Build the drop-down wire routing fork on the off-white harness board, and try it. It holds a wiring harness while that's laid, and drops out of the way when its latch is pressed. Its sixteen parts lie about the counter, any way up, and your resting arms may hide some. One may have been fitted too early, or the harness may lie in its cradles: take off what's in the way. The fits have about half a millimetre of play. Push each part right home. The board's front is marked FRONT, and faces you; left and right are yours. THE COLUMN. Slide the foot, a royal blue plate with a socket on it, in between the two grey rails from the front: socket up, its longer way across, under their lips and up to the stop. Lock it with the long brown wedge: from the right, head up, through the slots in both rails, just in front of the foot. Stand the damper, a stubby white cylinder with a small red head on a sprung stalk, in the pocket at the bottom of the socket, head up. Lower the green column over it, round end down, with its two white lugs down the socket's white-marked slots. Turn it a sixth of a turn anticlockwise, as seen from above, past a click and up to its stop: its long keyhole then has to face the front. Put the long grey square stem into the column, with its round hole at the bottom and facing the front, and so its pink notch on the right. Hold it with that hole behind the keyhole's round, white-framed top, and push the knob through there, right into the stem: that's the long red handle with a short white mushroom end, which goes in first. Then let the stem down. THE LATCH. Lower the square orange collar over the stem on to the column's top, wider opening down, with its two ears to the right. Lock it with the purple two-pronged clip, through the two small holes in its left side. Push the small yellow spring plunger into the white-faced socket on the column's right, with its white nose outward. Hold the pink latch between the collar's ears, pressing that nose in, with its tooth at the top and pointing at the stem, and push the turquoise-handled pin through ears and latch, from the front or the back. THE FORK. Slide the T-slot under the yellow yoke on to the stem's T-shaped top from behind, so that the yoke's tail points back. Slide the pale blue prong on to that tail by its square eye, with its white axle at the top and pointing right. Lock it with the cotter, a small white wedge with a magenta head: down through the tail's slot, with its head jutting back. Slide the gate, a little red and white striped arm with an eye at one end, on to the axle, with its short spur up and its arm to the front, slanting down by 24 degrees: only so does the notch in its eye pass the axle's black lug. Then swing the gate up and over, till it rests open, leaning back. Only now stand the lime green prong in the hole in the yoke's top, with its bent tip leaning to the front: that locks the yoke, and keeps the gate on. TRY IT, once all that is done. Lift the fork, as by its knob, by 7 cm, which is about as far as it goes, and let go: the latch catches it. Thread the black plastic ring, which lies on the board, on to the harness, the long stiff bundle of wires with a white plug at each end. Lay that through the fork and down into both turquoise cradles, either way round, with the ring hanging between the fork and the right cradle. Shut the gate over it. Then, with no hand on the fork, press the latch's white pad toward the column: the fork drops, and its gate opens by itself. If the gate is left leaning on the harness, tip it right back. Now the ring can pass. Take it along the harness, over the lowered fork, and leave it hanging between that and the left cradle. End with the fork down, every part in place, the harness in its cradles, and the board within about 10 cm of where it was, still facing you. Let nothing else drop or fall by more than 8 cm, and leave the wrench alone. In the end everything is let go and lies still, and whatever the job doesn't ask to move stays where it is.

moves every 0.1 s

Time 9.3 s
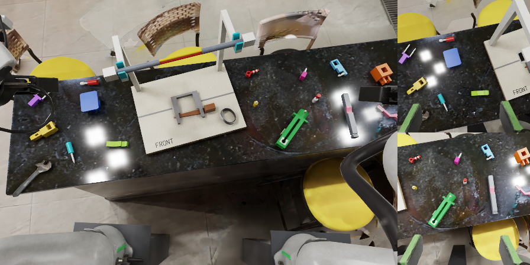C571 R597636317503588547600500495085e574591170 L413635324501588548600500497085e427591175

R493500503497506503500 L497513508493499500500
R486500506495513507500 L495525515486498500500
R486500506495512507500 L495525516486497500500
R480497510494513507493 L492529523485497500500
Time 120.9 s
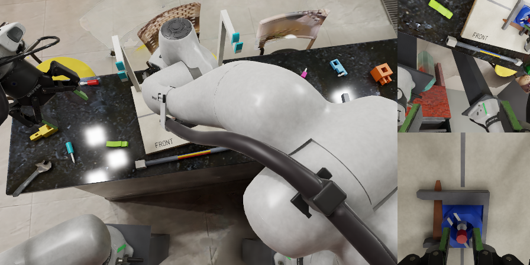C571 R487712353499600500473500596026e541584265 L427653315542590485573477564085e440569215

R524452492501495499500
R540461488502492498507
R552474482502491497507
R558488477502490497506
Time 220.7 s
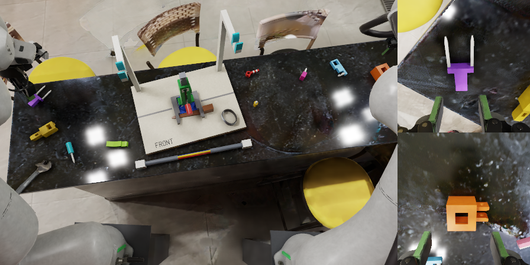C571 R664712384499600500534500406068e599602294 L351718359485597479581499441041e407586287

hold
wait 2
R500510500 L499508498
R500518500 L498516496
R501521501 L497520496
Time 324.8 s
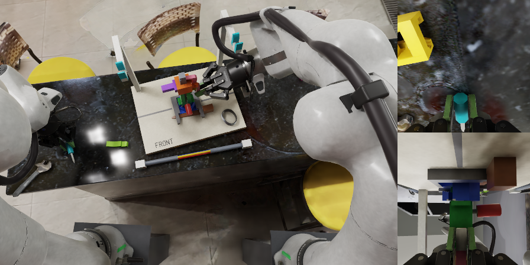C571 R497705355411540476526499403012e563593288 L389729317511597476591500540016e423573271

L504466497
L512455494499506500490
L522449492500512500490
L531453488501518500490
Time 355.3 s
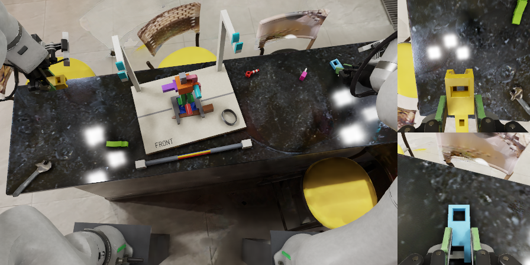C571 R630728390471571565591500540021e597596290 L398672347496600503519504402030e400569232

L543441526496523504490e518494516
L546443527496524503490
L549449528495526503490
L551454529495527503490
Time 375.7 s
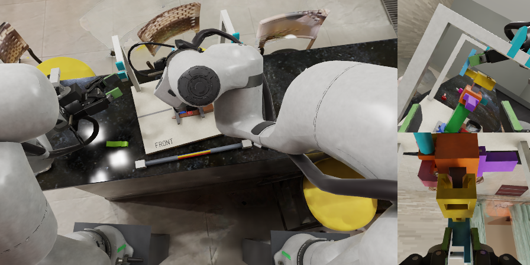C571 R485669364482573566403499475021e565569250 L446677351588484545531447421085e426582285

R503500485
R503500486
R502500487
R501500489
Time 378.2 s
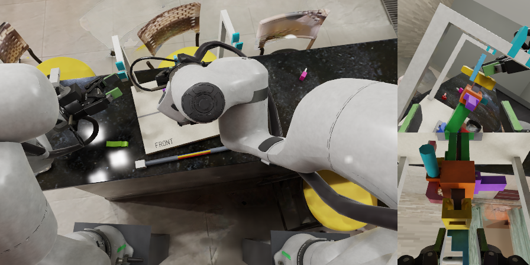C571 R487670355482574565403500474035e568567245 L445677351588485545532447421085e426582285

R500496505
R500497505
R500498505
R499499504
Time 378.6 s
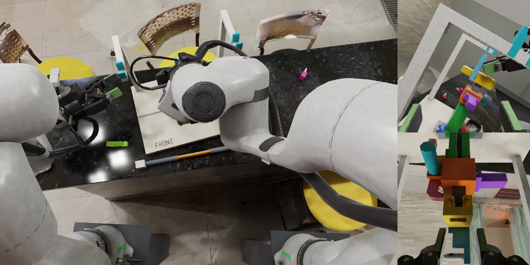C571 R487669355482574565403499474035e568567245 L446677351588485545532447421085e426582285

R499499504
R498499503
R498500503
R499500502
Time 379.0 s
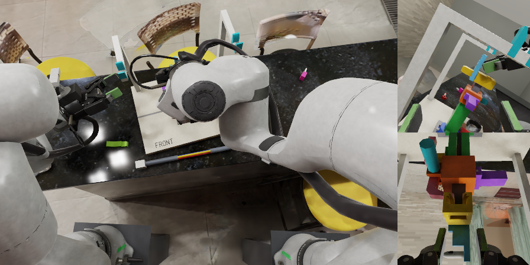C571 R487668356482574565403499474035e568567244 L446677351588485545532447421085e426582285

R502491493
R504481483
R512474476500501500500
R520472468499504500500
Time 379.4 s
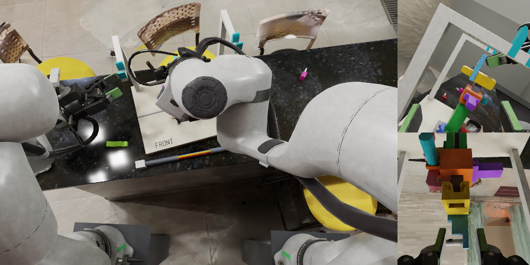C571 R487664355482574565403497476035e570567241 L446677351588485545532447421085e426582285

R527479467497511503500
R530487469495517505500
R530494473494520506500
R529499476494523508500
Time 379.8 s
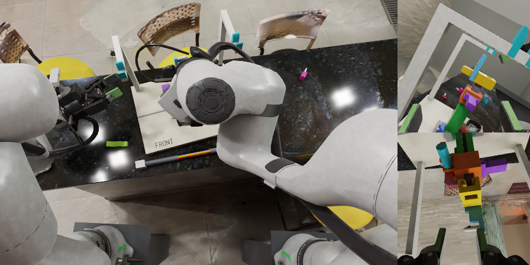C571 R495658349488576564401491492035e575565232 L446677351588485545532447421085e426582285

R528502477494525509500
R528504478494526509500
R529504479494526509500
R530504480494526509500
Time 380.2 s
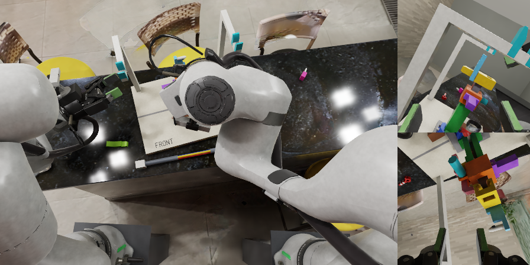C571 R502659346498580560403483519035e578565227 L446677351588485545532447421085e426582285

R532504481495526509500
R533505482496527509500
R534505483496527508500
R534505483496527508500
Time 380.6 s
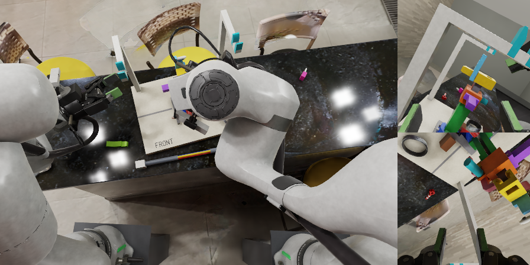C571 R511661343506583555414477545035e579565224 L446677351588485545532447421085e426582285

R534504485496527508500
R535504486497527508500
R535503487497527507500
R535503488497527507500
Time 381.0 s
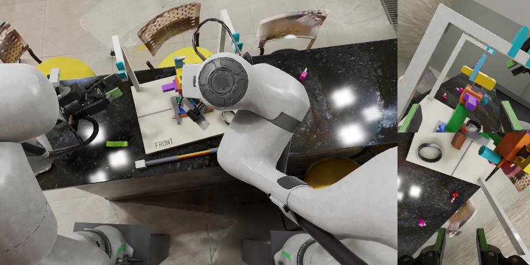C571 R521662341513587548431473568035e581566221 L446677351588485545532447421085e426582284

R535502489497527507500 L504496493497502506500
R535502490497527506500 L507492485494504511500
R535502491498528506500 L510485478491505516500
R535501493498528506500 L512477473490505518500
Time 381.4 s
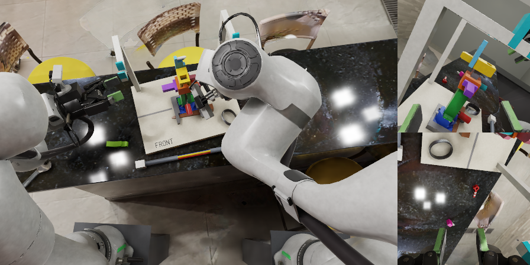C571 R531663339520590540455472585035e581566219 L447679347592502540535446423085e424576274

R534500494498528506500 L515471468490505518500
R534498496498528505500 L517466464491505518500
R534497498498528505500 L519463459492506518495
R534496500498528505500 L521459457493506518495
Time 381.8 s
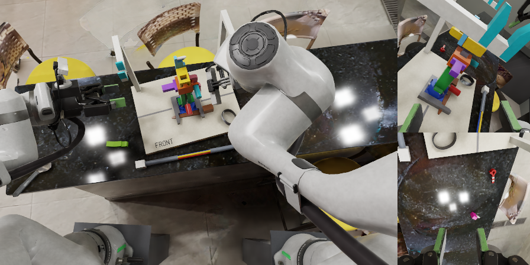C571 R542664338524592531482473595035e581566219 L450675338591529530542445428082e413567242

R533496501498527504500 L522458457495506517490
R529496502499524504500 L520464459496505515494
R524497502499520503500 L516474462496504514500
R515498502499514502500 L511487471497503509500
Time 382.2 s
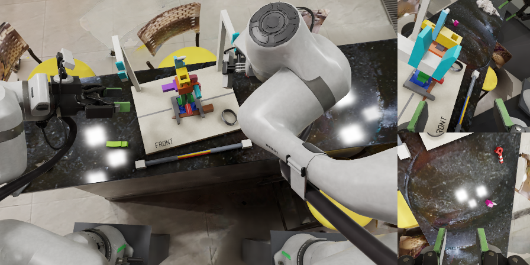C571 R550663339526594524504474597035e580566219 L455663329586545523546449428074e405571213

R513499502499512501500 L511495475497503508500
R511499502499511501500 L511500478496503507500
R511500503499510501500 L512501479495503508500
R510500504499509501500 L511501481495503507500
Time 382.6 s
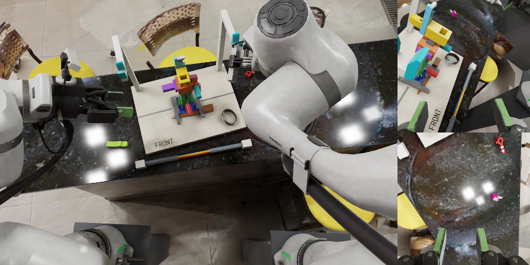C571 R554663339527594521514475596035e580566219 L458661324583552520548451427074e406574204

R509500504499508501500 L510501483496503506500
R508500503499507500500 L508503484496502505500
R507500503499507500500 L508503484496502505500e514502489
R507500503499507500500 L508504484496502505500e515501490
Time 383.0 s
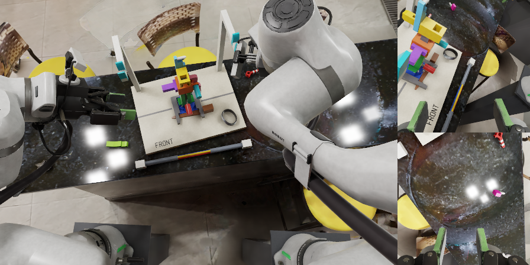C571 R556663339527594519520475595035e580566219 L459659322581556518550452427074e408576200

R507499503499506500500 L508504485496503505500
R505499503499505500500 L506505486496503503500
R503500503499504500500e503499508 L506506487496503501500
R502500502499503500500 L505506488496503500500
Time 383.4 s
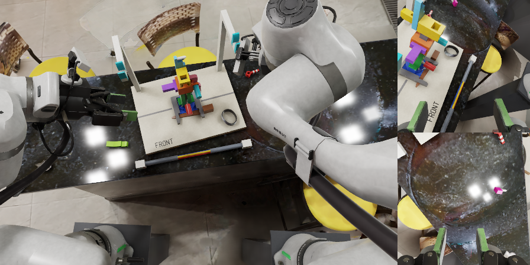C571 R557663339527595518523476594035e580566220 L460659321579559518551454427074e410576198

R501500502 L505507489496503500500
L505507489496503500500
R500500502 L505506489496502500500
L504505491496502500500
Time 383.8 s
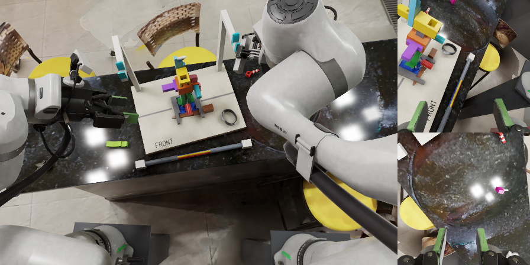C571 R557663339527595516525477594035e580566221 L461660319579559516550453428074e410576198

L502504494497501500500
R502499501 L501502497
R502499501
hold
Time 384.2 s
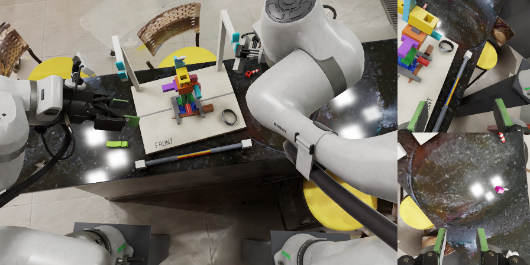C571 R557663340528595516525477594035e580565222 L461660318579560515550451428074e411576197

hold
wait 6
L500499502
R509499501499507501500 L510495492499503506491
R518499502499513502500 L520491482497506512491
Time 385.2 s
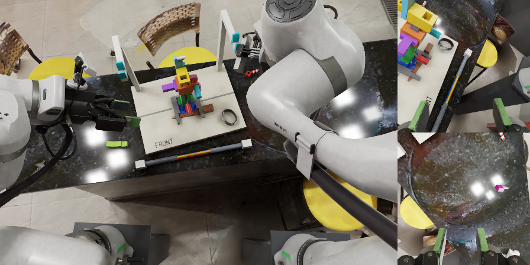C571 R558663340528595516527477593035e580565222 L462661317577562512550452428068e412576197

R521499503499515503500 L523488479497506513493
R522499505498516503500 L529486477497505514495
R522500506498517504500 L533487476498505514495
R521501506498518504500 L538488475498506515495
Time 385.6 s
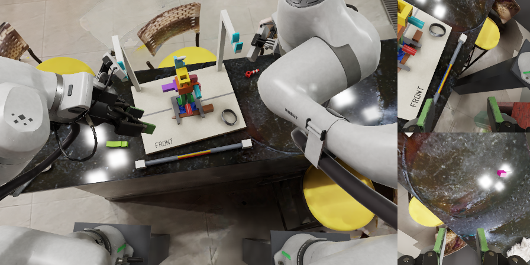C571 R566662341529595511542477588035e581565223 L471658311567574504552457427060e414578193

R520502507498518505500 L542491477499506514494
R519502507497518505500 L544493480499505513495
R518502507497518505500 L545495482500504512500
R513502506498514504500 L534496488500503509500
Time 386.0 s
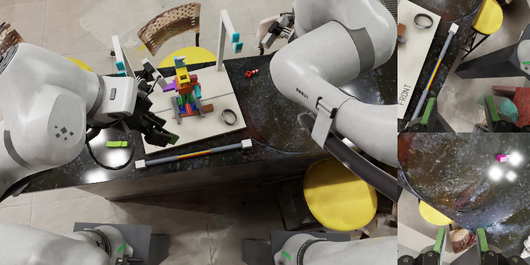C571 R573662342528596505557479579035e580565226 L485657304556583499554463424054e416578192

R512502506498514504500 L535498492501502508500
R513502506498515504500 L538500496502502507500
R515502506498517505500 L545502497502502507500
R512502506498514504500 L539502499502501505500
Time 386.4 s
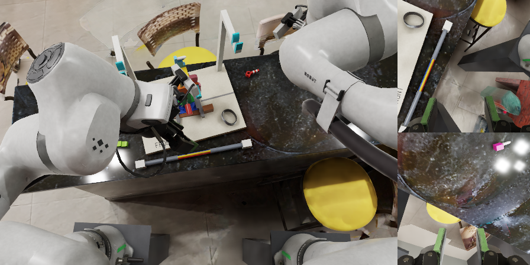C571 R578662344527596500569481570035e580565229 L495657300548588497555468423054e417577194

R513503506498514504500 L541503501502501504492
R512504507498515504500 L544503503503500504492
R514504507498517505500 L549504503503500504494
R511503507498514505500 L542503503503500502500
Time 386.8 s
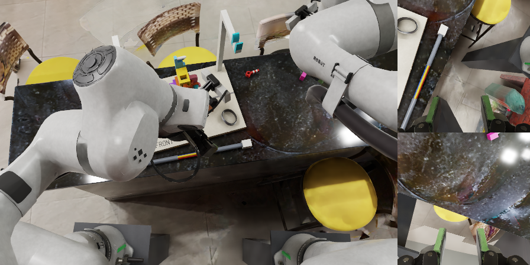C571 R583662345525597495578483560035e580565233 L506659299542591498555473421046e421574199

R512503508498514505500 L544504504503500501500
R512504508498515504500 L545505505503499501500
R514504508498517504500 L550506505504499502500
R510504507498514504500 L543505505503499501500
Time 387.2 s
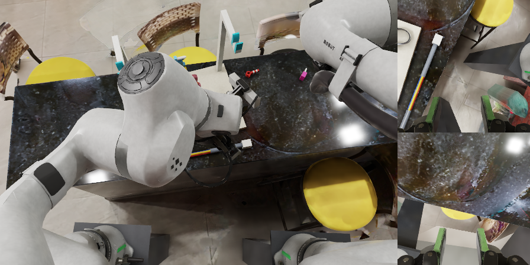C571 R588663346522597491586485548035e580566236 L518661298539592500556476421046e425571205

R511505508498514505500 L543506508504499501492
R511505509498515505500 L544508512505498501492
R513505510498517505500 L548509514506497501494
R510505509498514504500 L540508513505497500500
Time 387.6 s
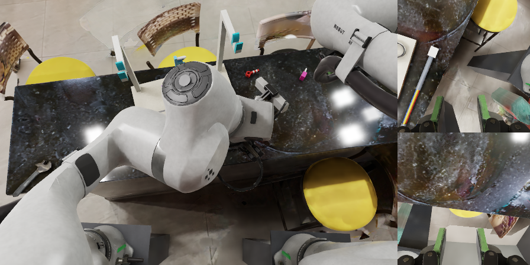C571 R593663348518597487593487535035e580566241 L530664299536593504557481420038e430569212

R510506509498514504500 L541509516505497499500
R510506509498515505500 L541510520506496499500
R512507510498516505500 L545512522507496499500
R510505509498514505500 L539510518505496499500
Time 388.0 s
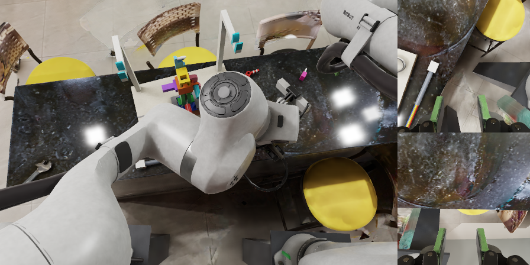C571 R597665350515598483597489522035e580567245 L541668302534593510560487421039e437567221

R511506510498514504500 L540511521505496498500
R511507511498515505500 L540512525507495497500
R512508512498517505500 L544515528508494496500
R510507511499514505500 L537512523505495495500
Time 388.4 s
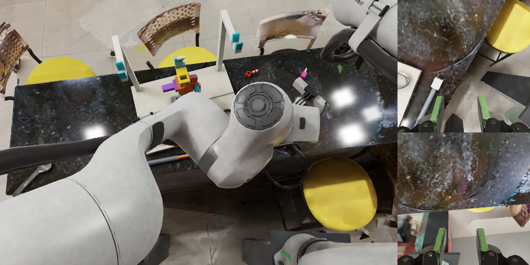C571 R601666352510597480599491508035e581568250 L551672308532593519563494423039e442567233

R510507511498514504500 L537514524504495494500
R510508512498515505500 L534513526504495494500
R506506510499512504500 L530511523504496494500
R508507511499512505500 L534514523503495493500
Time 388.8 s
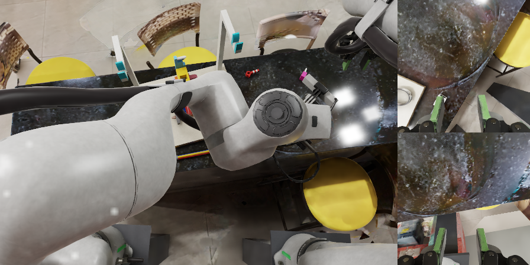C571 R605668354506597478600493495035e581569255 L558676315532591527567498426039e444568249

R505506509499510504500 L529512519502496494500
R507507510498513505500 L529516524503495494500
R510509512498515505500 L530519528504495494500
R512510514498517505500 L532522532505494493500
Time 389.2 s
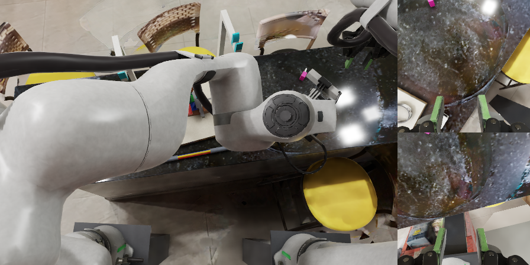C571 R608669356502597476598494483035e582571259 L563680323533588534572500430039e447573262

R510510513499514505500 L528519525504496494500
R510510513498514505500 L527520527504496494500
R510511514498515505500 L526520531504495494500
R511512515498517505500 L526521536505494494500
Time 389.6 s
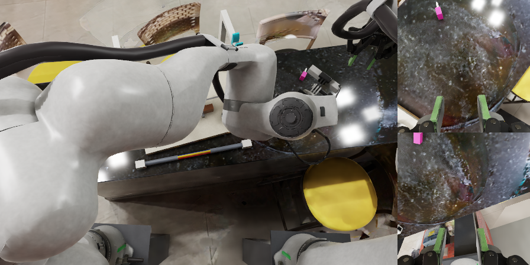C571 R611672358496597475595496469035e583573264 L569687332533585541576501435039e453578270

R510510514499514505500 L523517529504496494500
R510511514499514505500 L523519530505496494500
R510512515498515506500 L524520532505495494500
R511513516498517506500 L525521535506494493500
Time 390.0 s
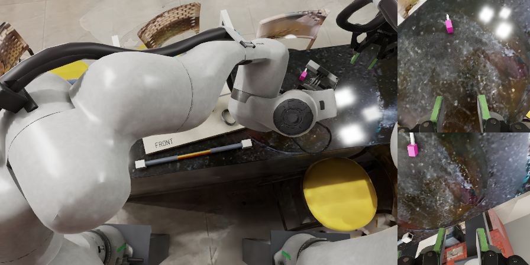C571 R615675361490596474590497456035e585576269 L573693342533581548580502440039e459584276

R510512515498514505500 L523517528505496494500
R510512515498514505500 L523519529505496494500
R510512516498515506500 L524520531505495494500
R511513517498517506500 L524522536506494494500
